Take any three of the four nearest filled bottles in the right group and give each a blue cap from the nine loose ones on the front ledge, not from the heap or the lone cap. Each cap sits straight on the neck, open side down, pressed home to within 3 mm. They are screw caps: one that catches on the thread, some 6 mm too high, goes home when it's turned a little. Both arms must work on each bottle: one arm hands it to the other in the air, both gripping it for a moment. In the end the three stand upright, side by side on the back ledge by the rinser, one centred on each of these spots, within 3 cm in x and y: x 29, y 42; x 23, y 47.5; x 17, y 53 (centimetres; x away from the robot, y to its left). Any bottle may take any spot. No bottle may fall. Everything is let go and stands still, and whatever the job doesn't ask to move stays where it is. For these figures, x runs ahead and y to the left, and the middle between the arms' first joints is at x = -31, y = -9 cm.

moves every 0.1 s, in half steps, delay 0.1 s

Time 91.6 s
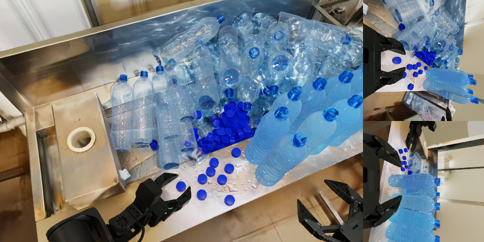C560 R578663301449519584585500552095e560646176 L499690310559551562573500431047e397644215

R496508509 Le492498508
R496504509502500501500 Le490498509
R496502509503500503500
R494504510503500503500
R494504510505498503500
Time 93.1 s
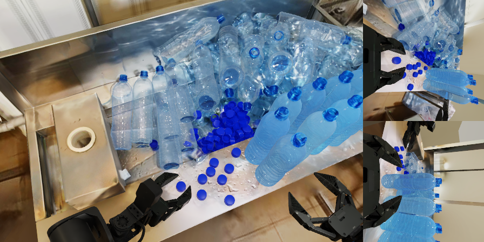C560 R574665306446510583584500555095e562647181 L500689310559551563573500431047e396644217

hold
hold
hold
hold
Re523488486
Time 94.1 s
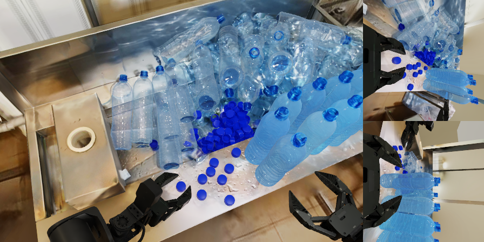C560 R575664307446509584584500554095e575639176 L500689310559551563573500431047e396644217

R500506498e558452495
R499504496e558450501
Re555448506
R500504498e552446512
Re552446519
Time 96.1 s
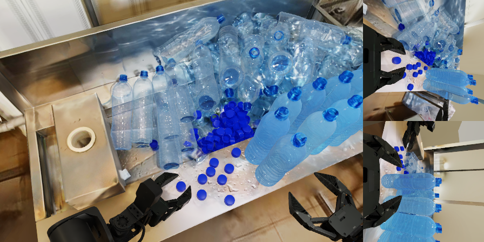C560 R574666306446510583584500554095e600613184 L500689310559551563573500431047e396644217

R479498525 L497522497
R479498523 L497524495
R487498515 L497516495
R487500515 L497516495
R486500520 L499518496
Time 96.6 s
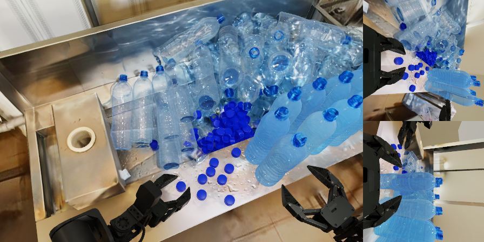C560 R571665311446510583584500554095e599615187 L499693310559551563573500432047e396644216

R481498525 L499524496
R481498525 L499524496
R487500515 L500514498
R488500517 L501508498
R487502522 L502504500
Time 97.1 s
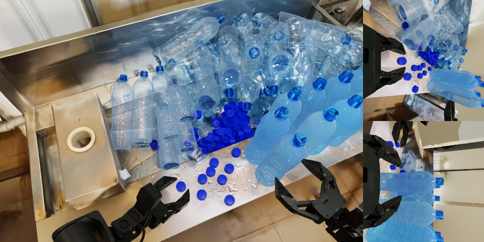C560 R567665316446510583584500555095e598616190 L499698310559551563573500431047e396644216

R482498527 L502504500
R483500524 L502504500
R490500517
R491500512 L504500499500500498460
R491502514 L504498499501500498460
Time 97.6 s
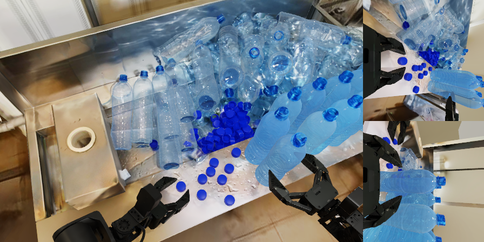C560 R564665321446510583584500555095e597618194 L499699310559551563573500431043e396644216

R492500510500500500460 L502500500500500500462
R497500505500500500460 L501502496500500500469e495498505
R500500500500500498460 L501500498500500500469
R500500500500500498460 L500502498500500500469
R500500500500500500460
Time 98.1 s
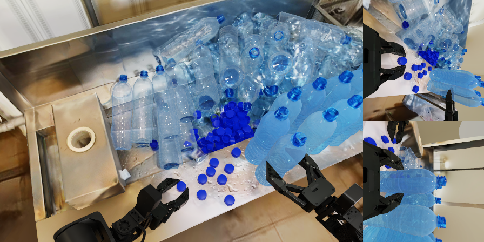C560 R563665323446510583584500554072e596619195 L499698310559550563573500431031e395644217

R500500500500500500460
R500500500500500500460
R501478496 L502456500501500498490
R504454493 L502412500505502495490
R500434492502504500490 L511384504508504492490
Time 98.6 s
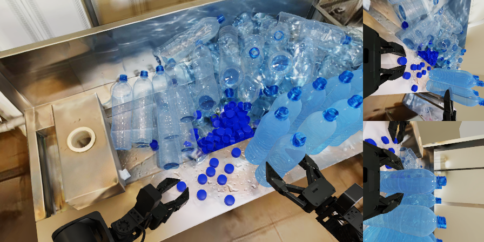C560 R563665322446512583584501555072e597617194 L499693309560549563573500431031e395644217

R498416499506508501490 L516390500509504494490
R491430498508506500490 L518420500507504494490
R494450499508506500490 L515450501505504495490e508504500
R494464499506506501490 L511468502e510504500
R489466498504504501490 L513468501501502498490
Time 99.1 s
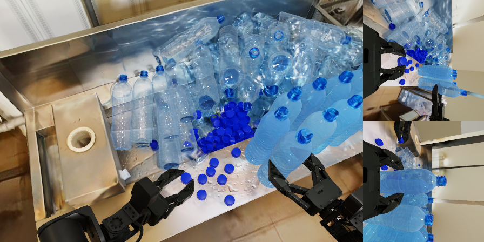C560 R562656320451512586587501549072e601610188 L503674309564544563570500429031e394643218

R489464498504504499490 L515464503503504497490
R490464500506506501490 L515466501503504497490
R489464498506506501490 L514466499503504497490
R490468500506504501490 L512474497
R490476500504502501490 L514476499503504497490
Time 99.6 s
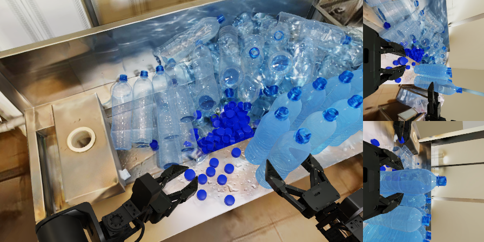C560 R560653319456513589589501545072e602608185 L505667309566542562569500427031e395644219

R489482498504504501490 L518474498503506495490
R487484497504506501490 L520470497503506495490
R485484497506506501490 L518470500503506497490
R485484497506504501490 L520470497501506498490
R485484499504504501490 L520470499503506497490
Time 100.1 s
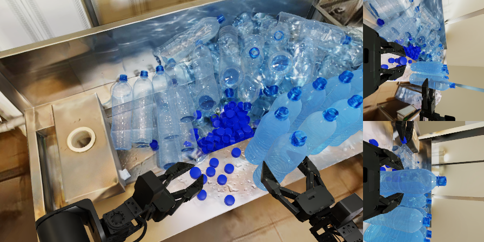C560 R558654317460513591592500540072e602608184 L509662309570539560565500424031e396645222

R484482500506504501490 L520468499503504495490
R485480499506504501490 L516476498
R490480502505502503490 L518476498501504498490
R493476504505500503490 L520474497503506497490
R497478505 L522468499503506495490
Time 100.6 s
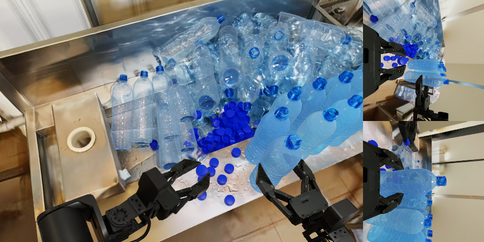C560 R556655316463513592593501537072e602609183 L513657308572537558563500422031e399647225

R497476505506498501490 L522470497503506495490
R497478507506498501490 L522470499503506495490
R499476506506500501490 L522472497503506497490
R497474507506500501490 L520470497503506497490
R497474505506500501490 L518474498501506496490
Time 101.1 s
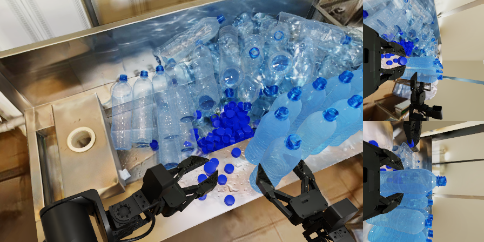C560 R556655316463513592593501537072e602609183 L518651308576534556559500419031e401649229

R497474505506500501490 L518476498501504496490
R497476507506500501490 L516474500503504497490
R497476505506498501490 L520470497503506497490
R497476505506498501490 L522470497503506495490
R497476507506500501490 L522470499503506495490
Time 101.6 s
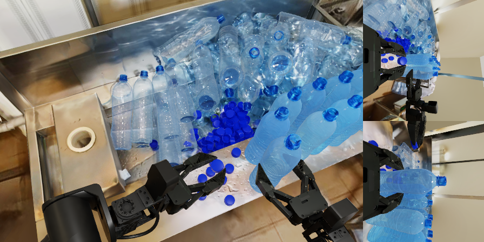C560 R556655316463513592593500537072e602609183 L522646307579531553555500417031e404650233

R499476506506500501490 L522472497501506496490e511502528
R497476507507500503490 L522472499501506496490e509502531
R497476507507500503490 L515480501
R497476505 L515480501504504499490
R497476505 L518476498503506497490
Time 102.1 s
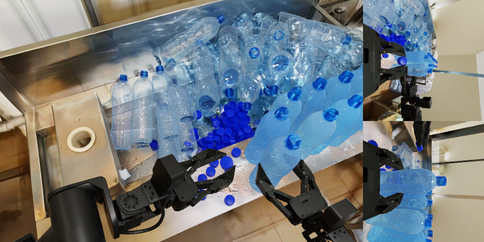C560 R556655316463513592593500537072e602609183 L527640307582529550552500414031e407650239

R497476507 L520472497503506495490
R497474507 L520474497501506496490
R497474507 L522474497501506498490
R497474507 L520474499503504497490
R497476507 L522472497503506495490e511498530
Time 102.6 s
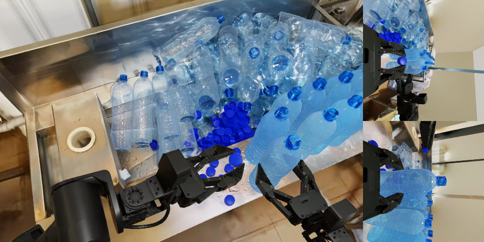C560 R556655316463513592593501537072e602609183 L532634306585526546548500412031e411651243

R497476507 L518480498e505496530
R499478504 L514480505502504500490
R499480504 L516478500501504498490
R501480506 L521472501503504495490
R501482506 L522474499501504498490
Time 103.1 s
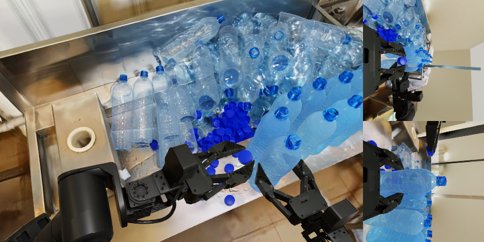C560 R555654316463512592593501537072e602609183 L536629306587523543544500410031e414651249

R501482506 L522474499501506498490
R501480506 L521470501501506496490e514494532
R501480506 L521474501501504496490e510492533
R501480506 L514480505
R501480506 L516482500502504500490
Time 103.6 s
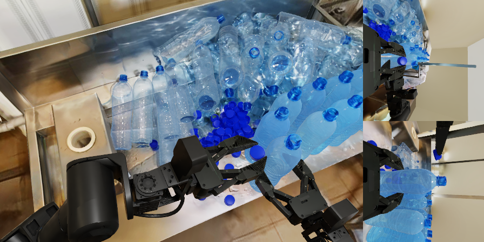C560 R555654316463512592593501537072e602609183 L541624306589520540541499409031e419650255

R501480506 L519480502
R499486504 L522474505501502498490
R499492502 L524474505e519490528
L524476505501504498490e516488533
L522476507
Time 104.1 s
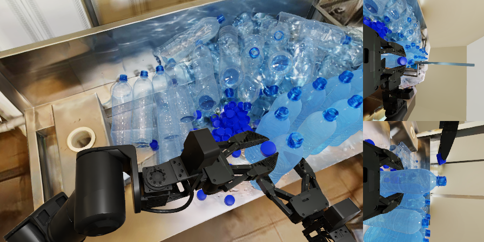C560 R555652317463511592593500537072e602609183 L546619306590519538539499408031e424649260

L520478506
L517480502
L515482505e506488525
L515486505e503486530
L514486509502502500490
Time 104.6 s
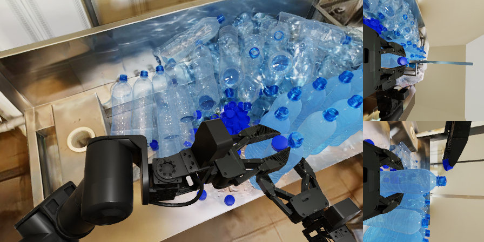C560 R555652317463510592593500537072e602609183 L550615307591519537538499407031e429646265

L514488505
L514488505
L513488501
L511488502e501488522
L511490502e496486526
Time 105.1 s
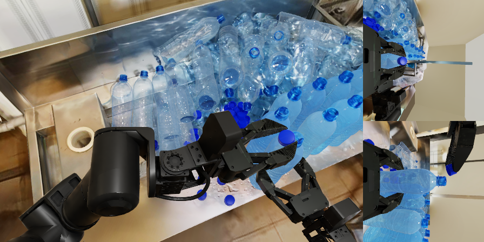C560 R555652317463510592593500537072e602609183 L553612309591518536537499407031e431644269

L508492506
L507494503
L507492503
L509492502e498488519
L509490502e495486524
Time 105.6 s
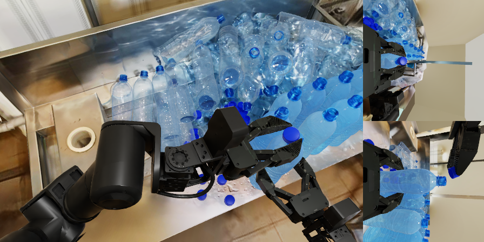C560 R555652317463510592593500537072e602609183 L555611309591518536537499407031e432642273

L508494506
L509492504
L509492502
L508492500e496488517
L508494500e492486520
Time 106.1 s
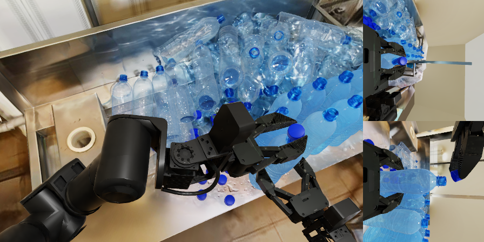C560 R555652317463510592593500537072e602609183 L557609310591518536537499407031e432640276

L503496503
hold
hold
hold
L500512502
L503524503
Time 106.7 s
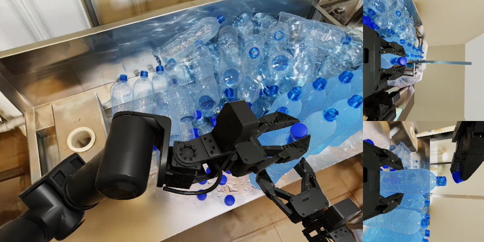C560 R555652317463510592593500537072e602609183 L558608310591518536537500407031e432638278

L504532501
L504526499
L502522500
L502522500e480498503
L501518498e482496504
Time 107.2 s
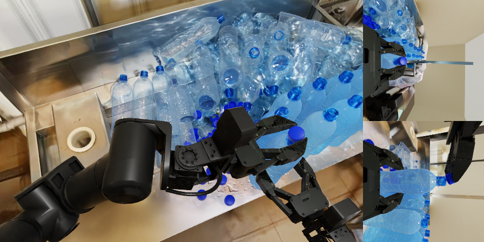C560 R555652317463510592593500537072e602609183 L559613311591518536537500407031e429639277

L504512501
L509504504
L510504506
L512506506
L509508504
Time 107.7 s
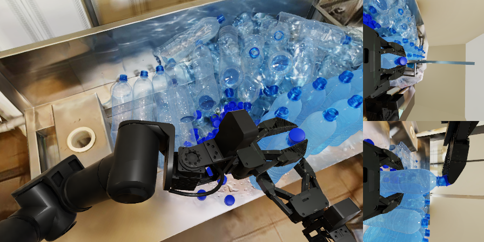C560 R556652317464510593593500537072e602609183 L560615311591518536537500407031e428638279

R496498499 L507508503
R493498497 L504510501495500514490
R493498497 L504512501490500527490e552468537
R493494497 L504506501488500529490e564456545
R494492499 L503508505491500531490
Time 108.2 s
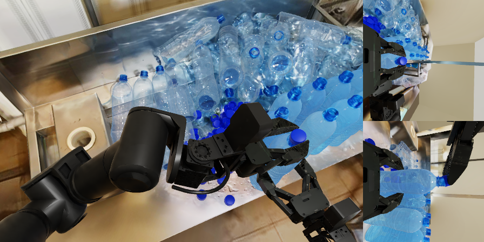C560 R556653317464511593593500536072e602609183 L561617311589530535537499407031e435635282

R494492499 L503512503491500531490
R494490499 L501512504488500529490
R496490501 L500512502492510518490e505452540
R498490500 L502508501497520505490e449452553
R496496499 L497512503502522501490
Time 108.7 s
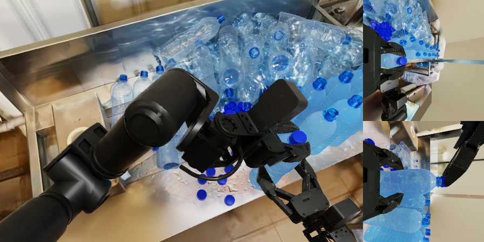C560 R556653317464511593593500536072e602609183 L561619311582550528533499405031e447624290

R496496499 L495514503502526501490
R494496499 L494516501502530501490e441454536
R496496499 L495510503502518501490e457462528
R496496499 L495514505503518503490
R496496499 L497514503501528504490
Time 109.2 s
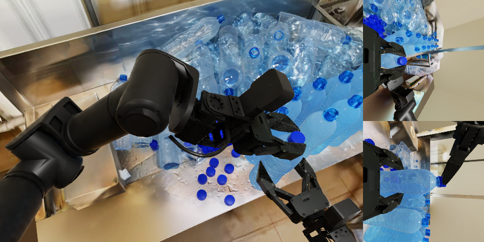C560 R556653317464511593593500536072e602609183 L561620310587549509511499401031e434615298

R496496499 L495510503501516504490
R496496499 L496504501
R498496500 L498502500
hold
hold
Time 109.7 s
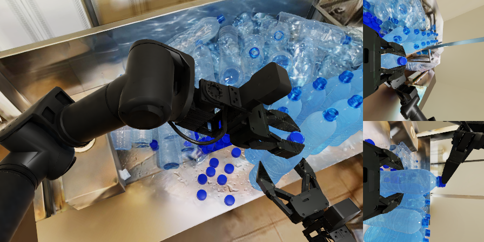C560 R556652317463511592593500537072e602609183 L561620310587550501502500400031e431611301

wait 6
L498502500500500500540
L498502500500500500540
R500490500 L504500499500500490540
R501494498 L508494498499502480540
R503484497 L505502495498502484528
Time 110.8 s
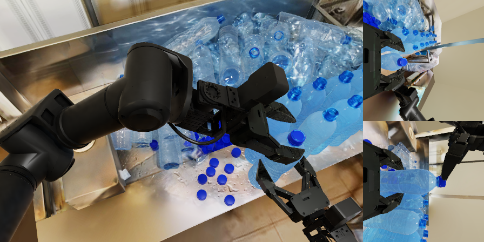C560 R555650317463509592593500538072e602608183 L562620311589546502502501400071e430612300

R506478499 L503504495499500488518
R506478499 L504498493499502488508
R506478499 L503500493500502490500
R506484499 L503498495500502490500
R506486501 L503498493498502490500
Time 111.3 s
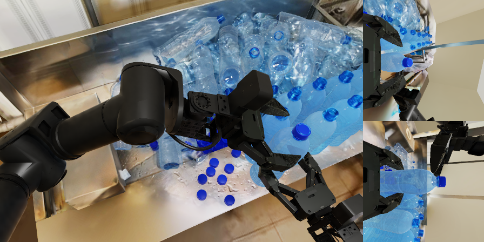C560 R555643317463509592593500538072e604605182 L563620311593536502502501400095e425617297

R506488501 L501500496498500492500
R508488498 L501498496501500494500
R506490499 L503496495501502494500
R506494499 L503496493498502492500
R506494499 L501498496499500494500
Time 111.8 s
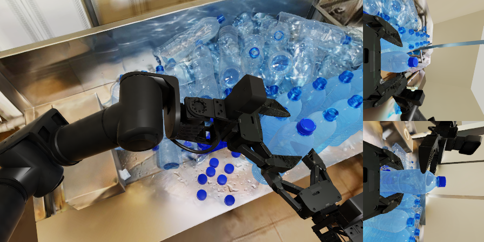C560 R555638317463509592593500538072e605602181 L564620311595531502502500400095e423620295

R508494498 L500500498499500496500
R508498500 L501494498501502494500
R506500501 L501496496501502494500
R506502499
R506500499 L501498498499500496500
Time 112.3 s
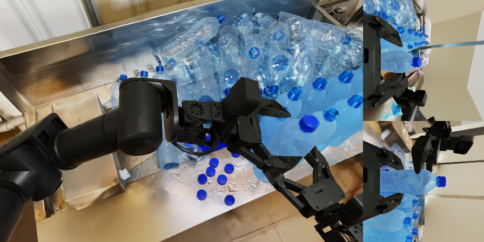C560 R555635317462509592593500538072e605600181 L564620311596527502502500400095e422622294

R506500499 L501494498499500494500
R506498501 L501496498498502492500
R506500501 L501496498500502492500
R508500500 L502500500501500494500
R506500499 L501500496499500494500
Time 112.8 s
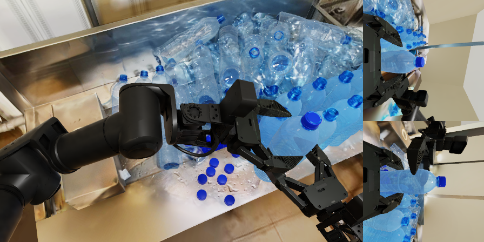C560 R555632317463509592593500538072e606599180 L564619311597522502502500400095e421624292

R506498499 L501498496499502494500
R506498499 L501498498499502494500
R508502500 L500498500499500494500
R508506500 L500500498499500496460
R506510499 L500500498500500498460
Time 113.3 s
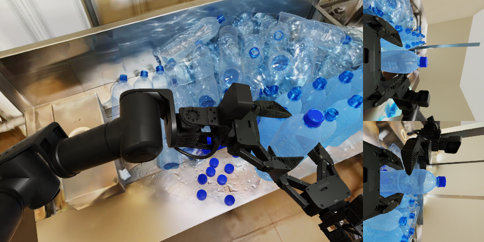C560 R555630317463509592593500538072e606598180 L565619311598518502502500400093e421625291

R506510499 L500498498500500500460
R504510499 L500496500500500500460
R504510499 L499496502500500498460
R504510499 L499496502501500498460
R504510499 L500496502501500498460
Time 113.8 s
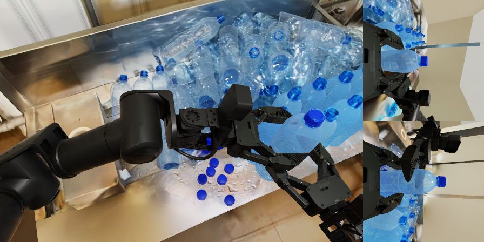C560 R555630317463509592593500537072e606597180 L565619310598518501501500400072e421626291

R504510499 L500496502
R504510499 L499496502
R504510499 L499496502
R502508500 L499496502
R502508500 L499496502
R502506500 L499494502
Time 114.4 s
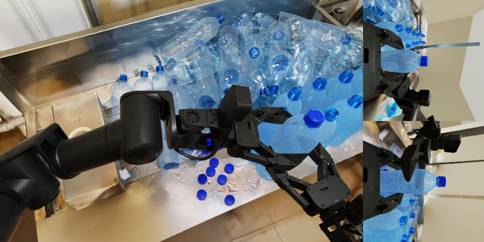C560 R555630317463509592593500537072e606598180 L565620310598518501501500400072e421626291

R504506499 L500494502
R504506499 L500494502
R502510500 L500490502
R502516500 L500484502
R503518497 L500480500
R503522497 L500476500
R503524497496500499523 L500472500
R505528497496500499523 L502470500
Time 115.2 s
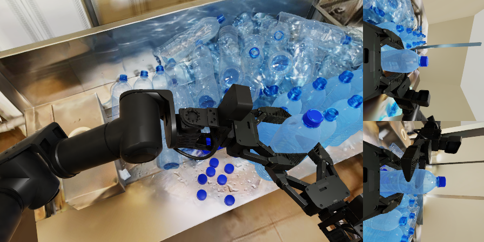C560 R555631317462508592593500538072e606598180 L565620310598520501501499400072e420625291

R511530485494502499521 L502466500
R508532473494500499512 L504464501
R511534467494500499500 L503464497
R510534473494500499500 L503466497
R508534471494500499500 L503468497
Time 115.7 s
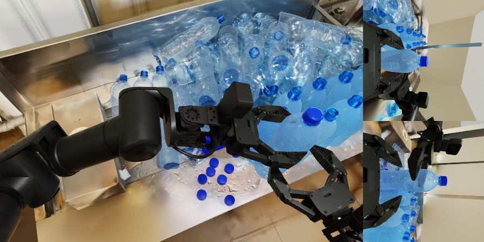C560 R557632314463508592593499538095e606597178 L564619311598520502502499400072e421625291

R509532469 L503470497
R510536465494500499500 L505470497
R511536467494502499500 L505470497
R508534473494502499500 L493470496501500496490
R506530480494500499500 L481472496501498496490
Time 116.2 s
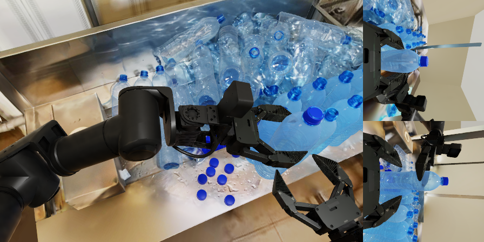C560 R559634308463508593593499537095e606594175 L564619311598521502502499400072e420625291

R505528485494500499500 L473472498501496494490
R505528485494500499500 L473476498501496494490
R505528485494500501500 L472476494501496496490
R505528485494500499500 L472474496501496496490
R505528485494502499500 L472474496503496493490
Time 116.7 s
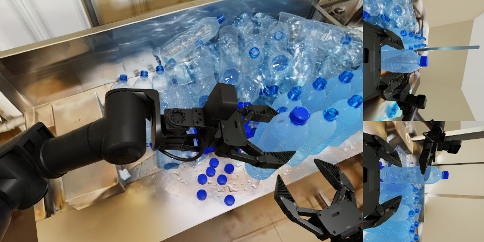C560 R560635306462508592593499538095e606593173 L557618311598521506506499400072e414625290

R505526485494502499500 L479476497501498494490e483508488
R504528483494500499500 L482476500501496494490
R506528480 L479474507501494496490
R507530478 L476476510501494496490
R509530475494500499500 L476476510503494495490
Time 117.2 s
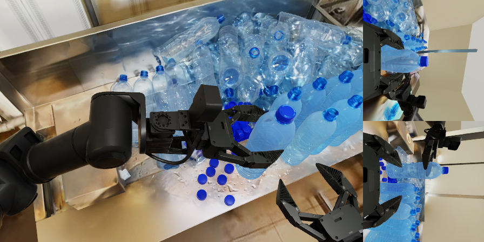C560 R561636304463508592593499537095e606592172 L551618312597521510510499401072e408626287

R509530475494500499500 L476478510503494493490
R509530475494502499500 L475476508501494494490
R509530475494502501500 L476476510501494494490
R506530480494500501500 L481476508503496495490
R504532489494502499500 L482476510501494496490
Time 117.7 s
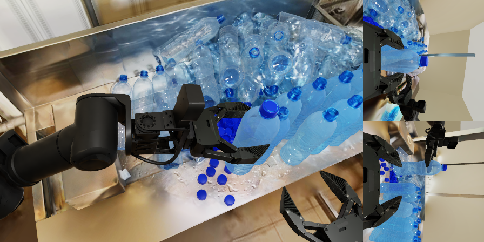C560 R562637300463508593593499537095e606590170 L544618315597520516516499401072e402625285

R503528495494504499500 L480476513501494494490
R500528498494504499500 L479478515503494495490
R498528499494504499500 L479478517503492495490
R496528499494504501500 L479476517501492496490e489506488
R496528499494504501500 L479476515501494494490e489508486
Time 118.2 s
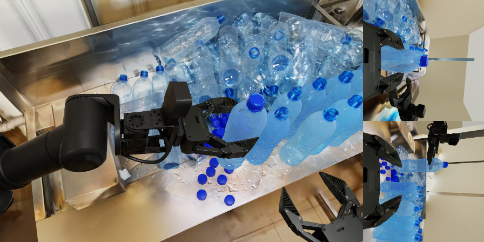C560 R563639301466508594594499535095e606591171 L538618320595521522523500403072e398624283

R496530499494504499500 L479476515501494494490
R497528497 L484476512503494495490
R497526497 L485476514503494495490
R500528498496504501500 L482476512503494493490
R500528500496504501500 L479478517503492493490
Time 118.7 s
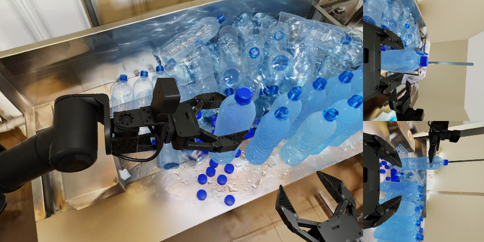C560 R563640302468508594595499532095e605593171 L533618324594520528528500404072e394624281

R496530499494504501500 L477478518501492496490
R498530499494504499500 L477478518501494496490
R496528499494504499500 L479476517503494495490
R498528499494504499500 L479478517503492495490
R497526497 L484476512503494495490
